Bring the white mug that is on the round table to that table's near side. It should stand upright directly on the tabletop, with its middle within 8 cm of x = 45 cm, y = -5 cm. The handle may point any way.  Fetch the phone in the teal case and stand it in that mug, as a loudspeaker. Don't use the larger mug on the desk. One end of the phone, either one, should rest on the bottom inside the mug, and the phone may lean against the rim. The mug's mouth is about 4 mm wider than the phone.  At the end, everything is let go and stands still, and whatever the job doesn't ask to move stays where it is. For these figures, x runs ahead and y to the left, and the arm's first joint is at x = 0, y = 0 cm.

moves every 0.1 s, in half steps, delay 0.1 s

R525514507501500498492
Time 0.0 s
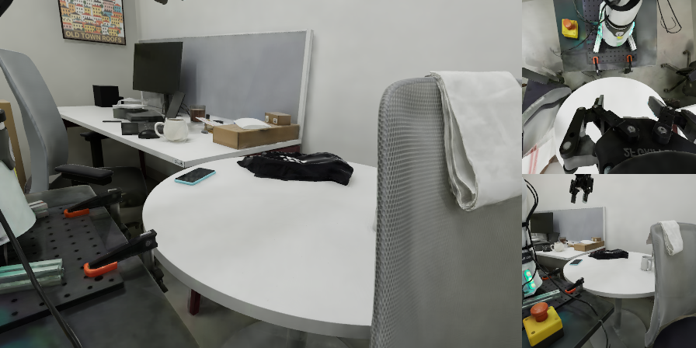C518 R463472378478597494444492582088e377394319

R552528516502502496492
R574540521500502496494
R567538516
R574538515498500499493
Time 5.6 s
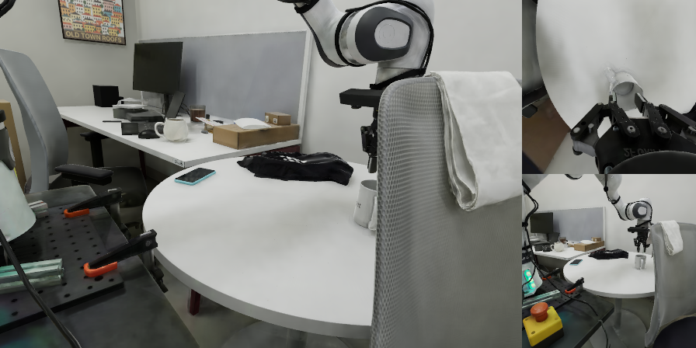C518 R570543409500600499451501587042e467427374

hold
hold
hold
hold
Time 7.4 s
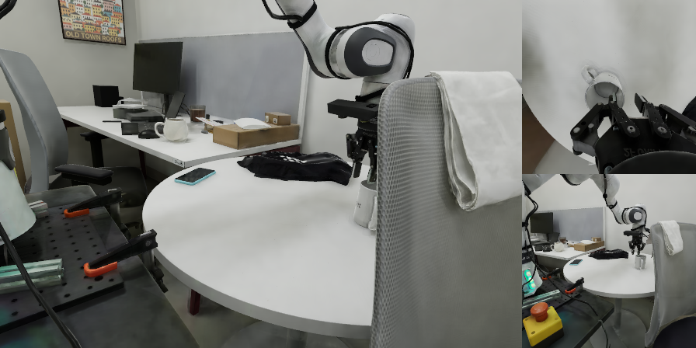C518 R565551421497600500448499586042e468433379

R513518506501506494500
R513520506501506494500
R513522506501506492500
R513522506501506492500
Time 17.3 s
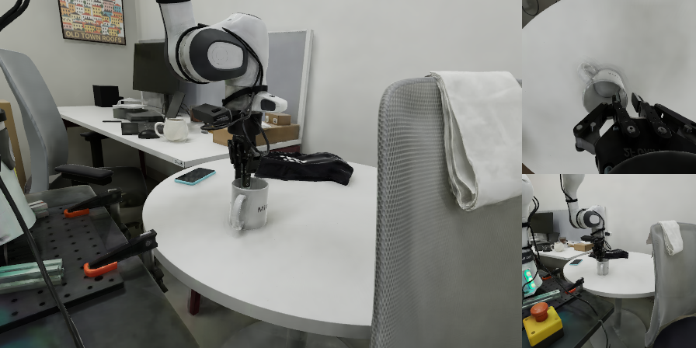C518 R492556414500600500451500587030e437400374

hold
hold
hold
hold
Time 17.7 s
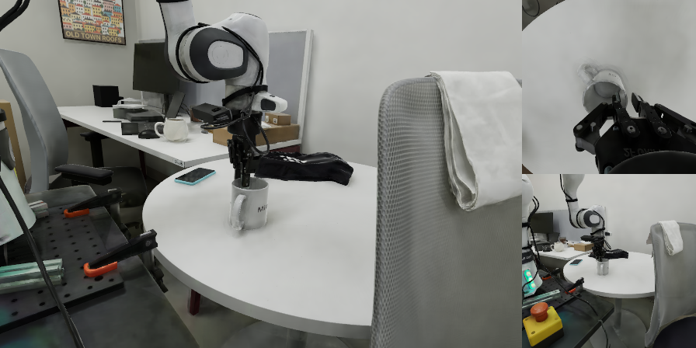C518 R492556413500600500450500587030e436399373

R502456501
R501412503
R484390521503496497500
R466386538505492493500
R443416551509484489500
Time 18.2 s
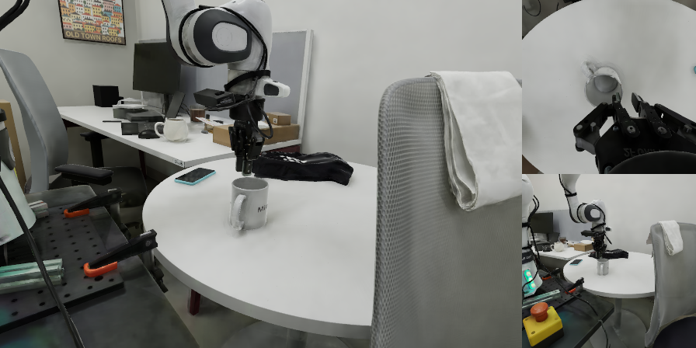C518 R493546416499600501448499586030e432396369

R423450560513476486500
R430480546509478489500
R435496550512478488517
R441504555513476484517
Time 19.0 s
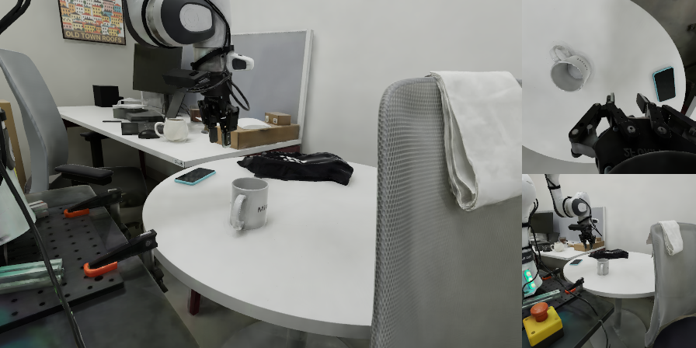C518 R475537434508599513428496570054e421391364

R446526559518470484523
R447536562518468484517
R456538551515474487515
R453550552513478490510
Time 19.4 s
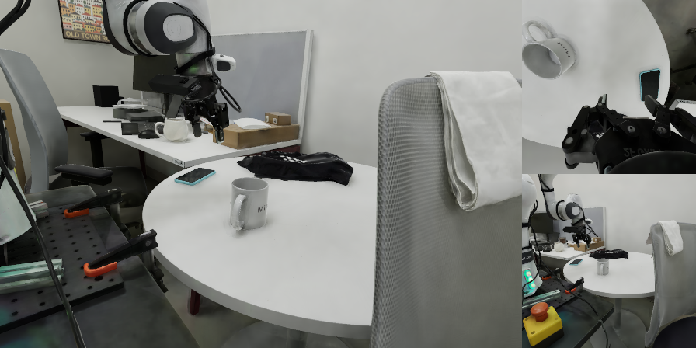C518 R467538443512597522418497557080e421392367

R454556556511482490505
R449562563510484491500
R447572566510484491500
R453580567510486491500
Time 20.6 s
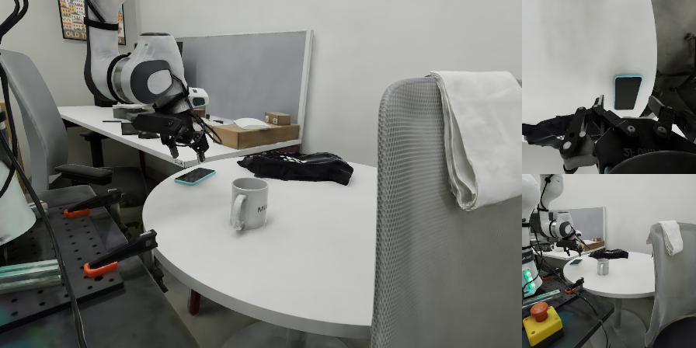C518 R450559460512594533408498539087e425407392

R496532518505496493500
R496530518505496493500
R495528517505496493500
R495528515505496493500
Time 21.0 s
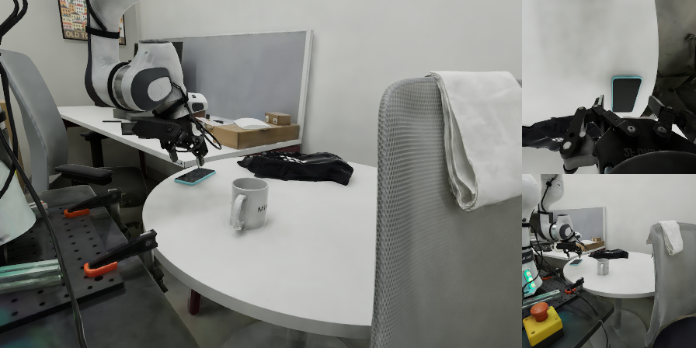C518 R449562462512593534407498538087e425410395

R499524513505498493500
R502520510505498493500
R503514508505498493500
R504512506505500493500
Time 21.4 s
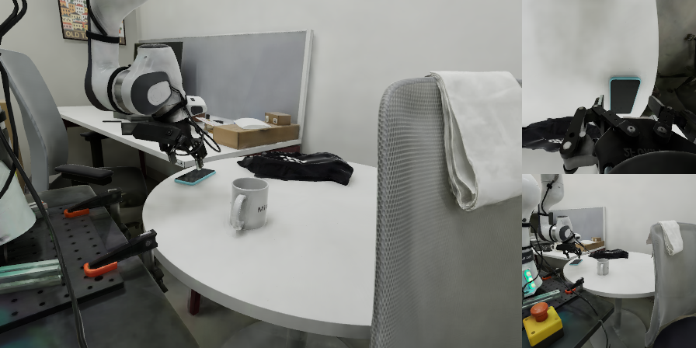C518 R449564463512593534407498537087e425411397

R505510504505500493500
R505510504505500493500
R503512503
R501510503
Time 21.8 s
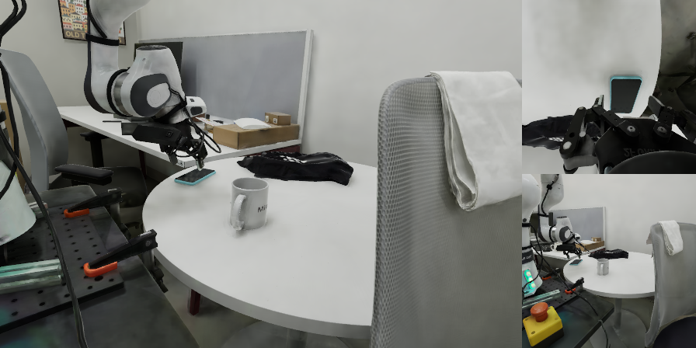C518 R449564463513592536407499536087e425412398

R501504503
hold
R502496501
R502496501
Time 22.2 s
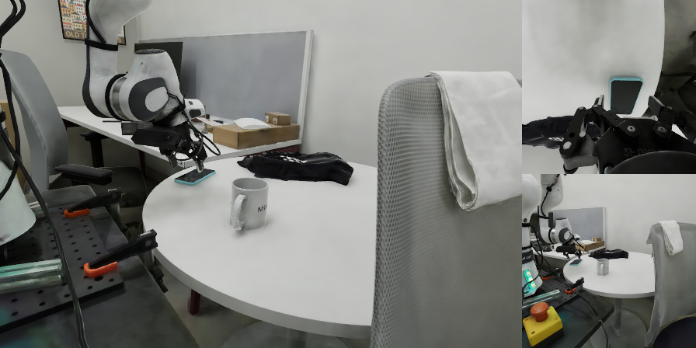C518 R449566464515592536407500536087e424414400

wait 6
R497514503
R493526506
R492536509
R492532509
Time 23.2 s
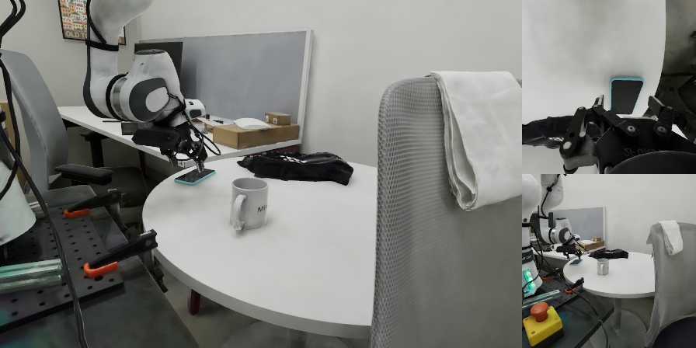C518 R449566464515592536407501536087e424415401

R493534512
R493532510
R496532509
R496532509
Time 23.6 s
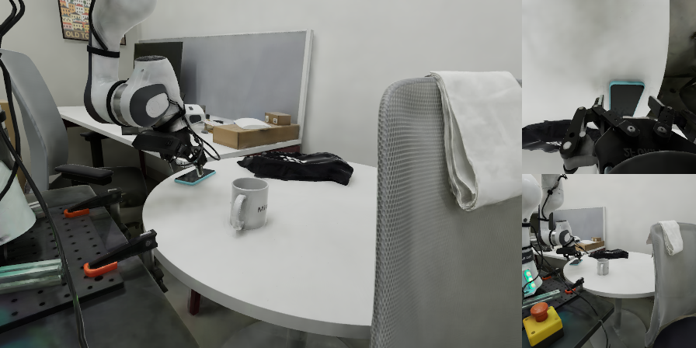C518 R449570464515592536407501536087e425417403

R496532509
R496530509
R495528507
R495522507
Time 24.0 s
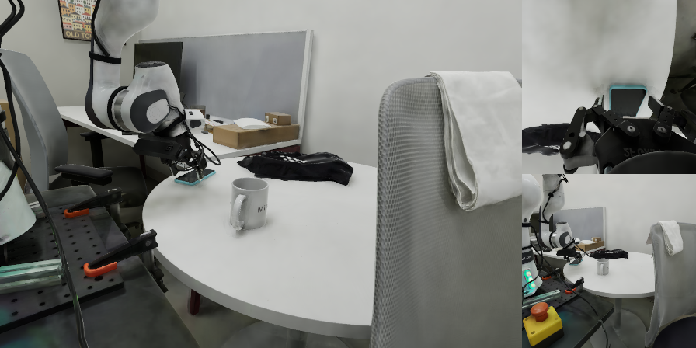C518 R449573464515592536407501536087e425420405

R495516507
R494510508
R494508508
R495508507
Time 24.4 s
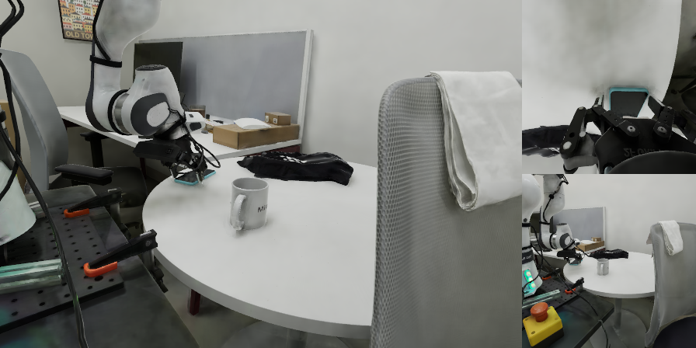C518 R449574464515592536407501536087e426422406

R494506504
R497504503
hold
hold
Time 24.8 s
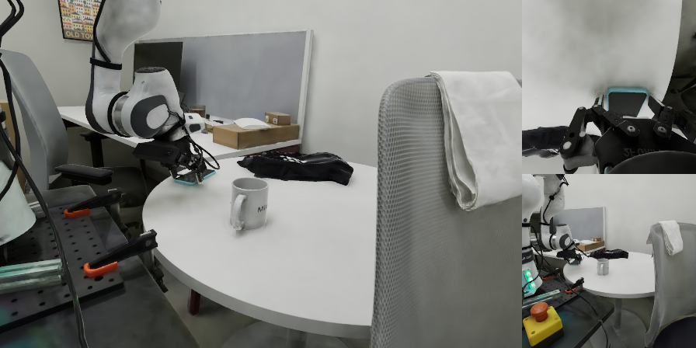C518 R448575465515592536407500536087e426423407

hold
hold
hold
R499498497500498500460
R499498497500498500460
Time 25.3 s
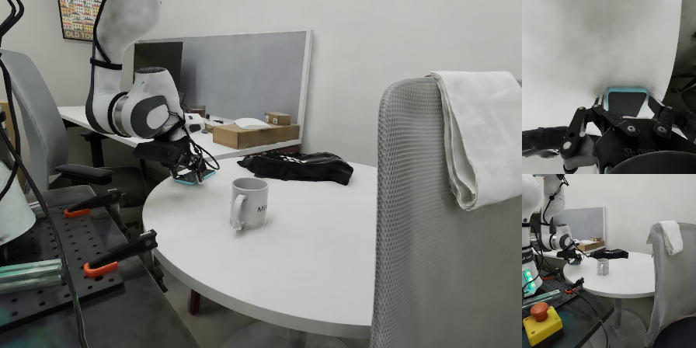C518 R448575465515592536407500537086e426423407

R499498497500498500460
R499496493497498501460
R499496493497498501460
R499496493497498501460
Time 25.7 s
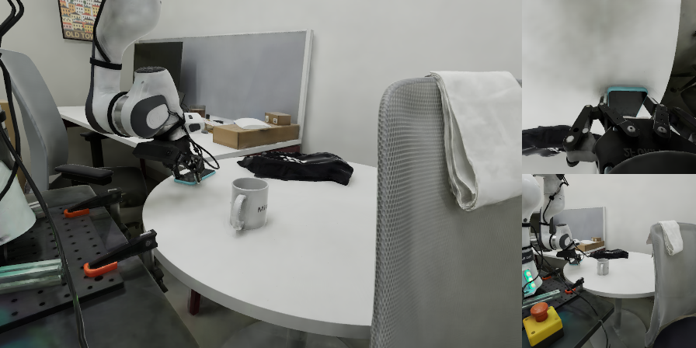C518 R448575466515592537407500537072e426423407

R499496493497498501460
R499496493
R499496493
R499496493
R499496493
R499496493
R499496493
R499496493
R499498493
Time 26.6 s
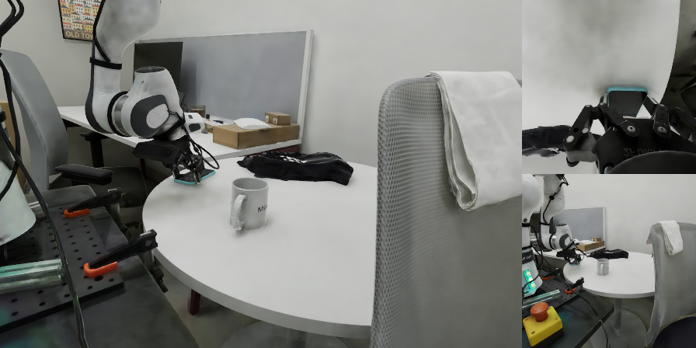C518 R448575466515592537407500537072e426422407

R500498496
hold
hold
hold
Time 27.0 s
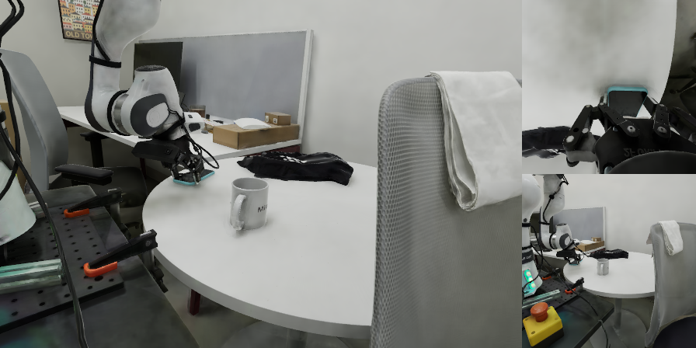C518 R448575465514592536407500536072e426422406

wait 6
R501452503
R502404501
R508372491492500503490
R514354478483500504490
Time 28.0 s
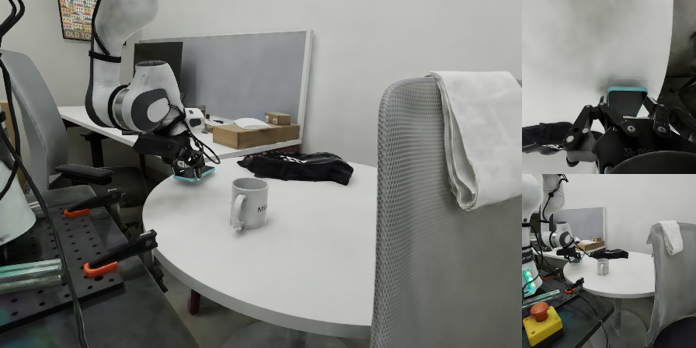C518 R448570466514592536407500536072e425417402

R525346458470498509490
R531346444461498509490
R535350435456498511490
R535356435453496512490
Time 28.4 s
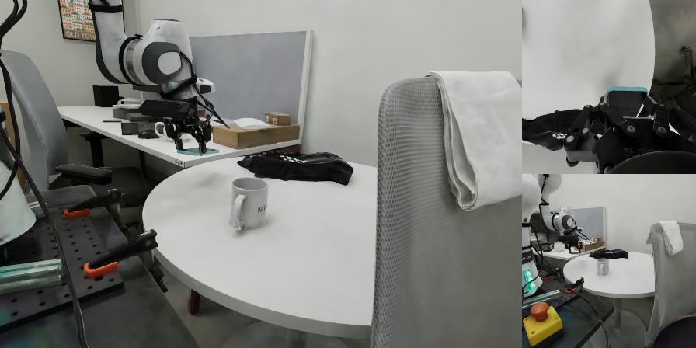C518 R453550460509598520406501534072e420400385

R538370438453496512490
R544384443453496512490
R552402446453496512490
R558416447452496514490
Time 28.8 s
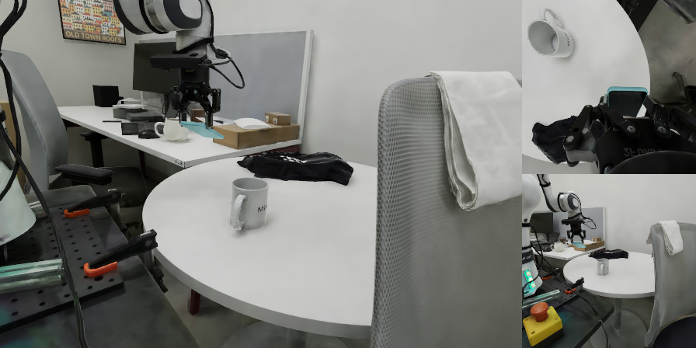C518 R459529448501600495405502531072e416392369

R563436451451496513490
R564450454451496513490
R566466459450496511490
R566478463449496513490
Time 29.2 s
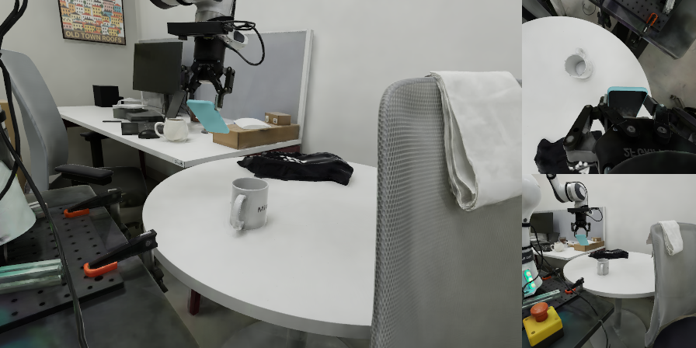C518 R466517436493595470404502529072e418391368

R571490463447496512490
R573498462447496512490
R576506461447494512490
R579510460447494512490
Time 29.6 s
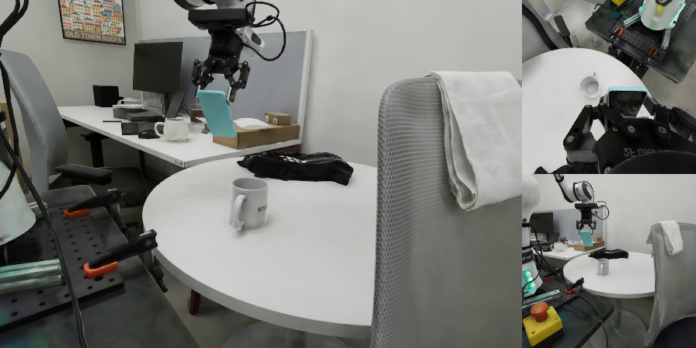C518 R474512425487583446403502526072e422396376

R576516461447494512490
R575518463447494512490
R568522469447494512490
R564524473447494512490
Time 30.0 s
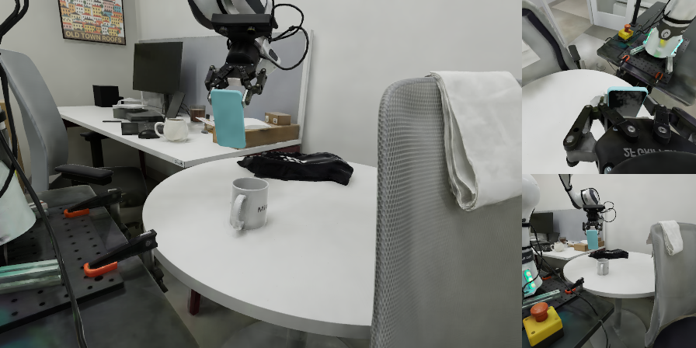C518 R483511414483566427403500523072e429404387

R559530480457494508490
R554532486468496503490
R547530492476496500490
R541522496482496501490
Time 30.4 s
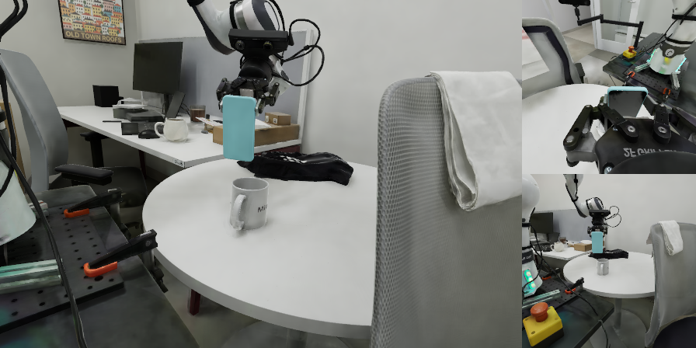C518 R489514407481549415402499521072e435414395

R535518500485496500490
R529516504487496499490
R526516505490496498490
R525518507490496498490
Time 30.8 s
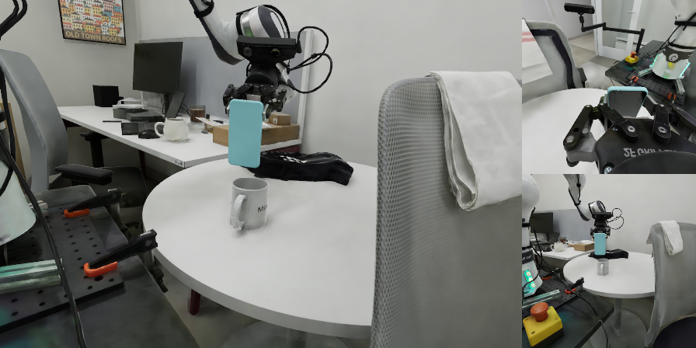C518 R493515404480543412402498521072e437418397

R524518506490498498490
R524518504490498498490
R520518509493498497490
R519516512493496497490
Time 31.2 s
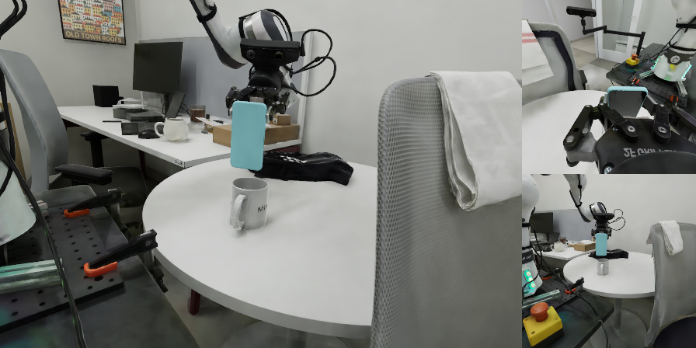C518 R495515402480540411402498521072e438419398

R515514515495496496490
R514514517495496496490
R512512518495496496490
R512514518495496496490
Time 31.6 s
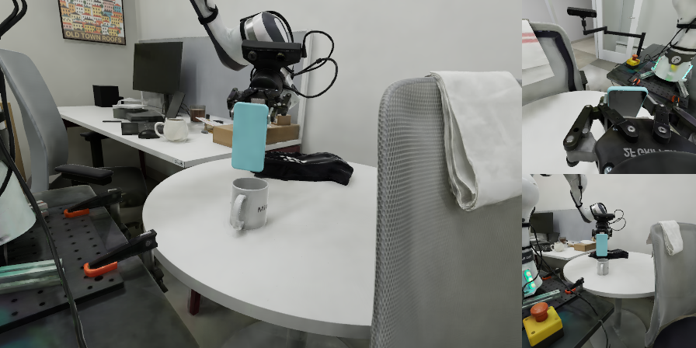C518 R495516402480540411402498521072e439420399

R509512515495496496490
R506510511
R503504508
hold
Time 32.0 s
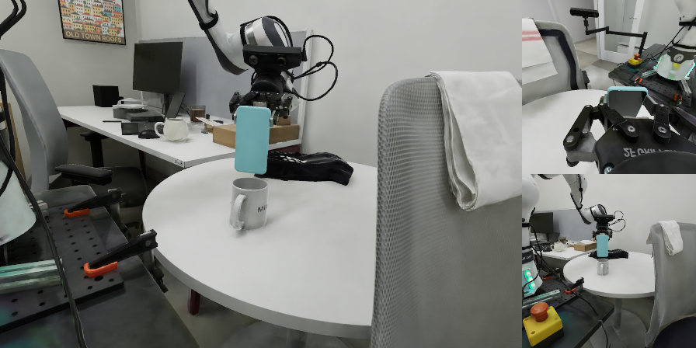C518 R497518403482539410402499519072e439423400

R500496500
R499496497
R499496497
R497498497
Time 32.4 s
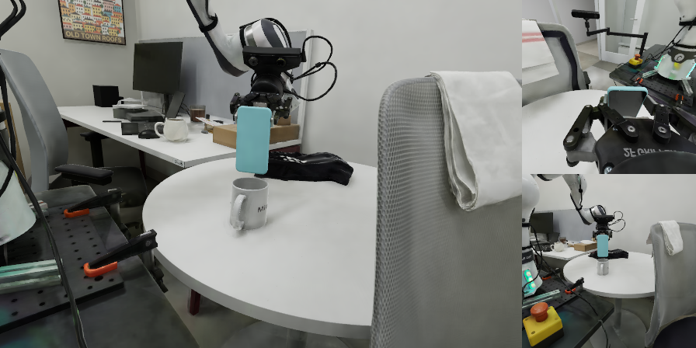C518 R497518404483538409402500519072e439424401

R496498498
R496498498
R496498498
R496498498
R496498498
R496510494
R495522491
R495530491
R497536492
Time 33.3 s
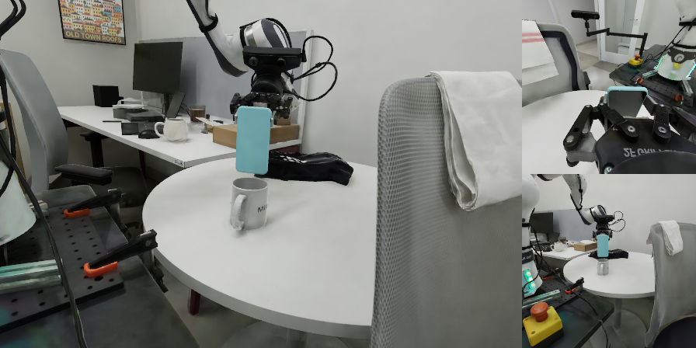C518 R497518403482537409402500519072e439424401

R499542497
R502546501
R501552503
R501558503
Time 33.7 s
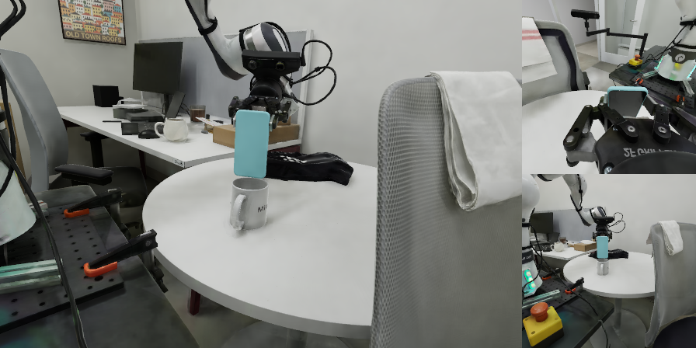C518 R496520402482537409402499519072e439424402

R500568504
R500576504
R500584504
R500588504505504498490
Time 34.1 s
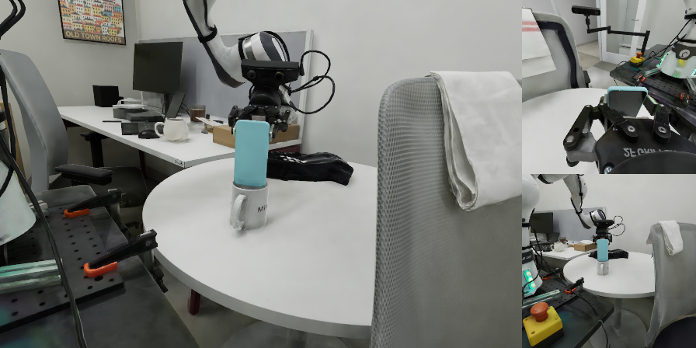C518 R497525402484536408402500518072e439427403

R499572506505504498490
R500566509505504498490
R501562512505504498490
R501558512507504499490
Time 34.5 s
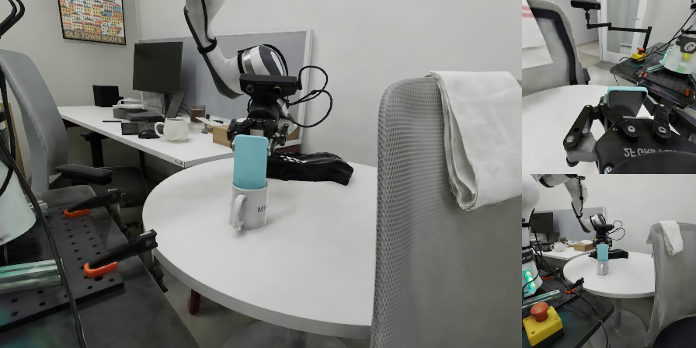C518 R496533401484536408401500517072e441430405

R501558512507506499490
R502554510507506499490
R502552510505506498490
R501548512505506498490
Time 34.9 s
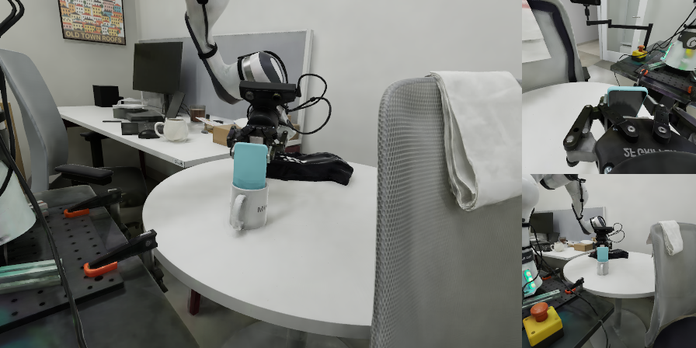C518 R496537401484536408401500517072e441433406

R501548512505504498490
R501548512505504498490
R501546512505504498490
R502542510507506499490
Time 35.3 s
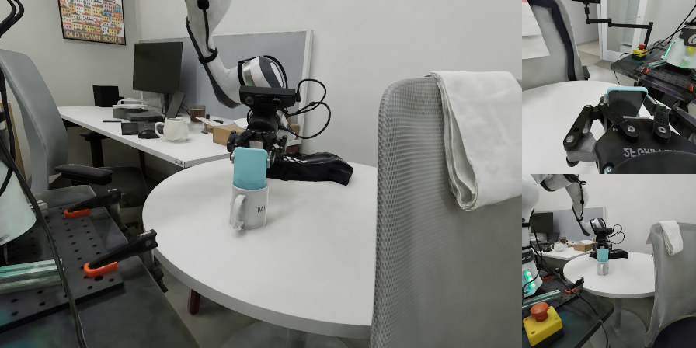C518 R496539401484536408401500517072e442435406

R502538510507506499490
R502534510507506499490
R502532510507506499490
R502532510505504498490
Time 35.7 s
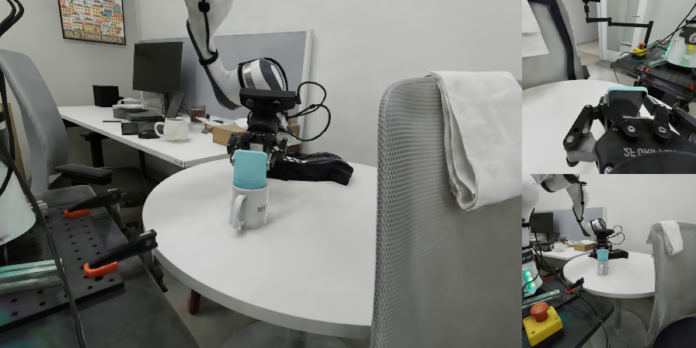C518 R496540401484536408401500517072e442436407

R500532509505504498490
R501528507505504498490
R500518504
R500508504
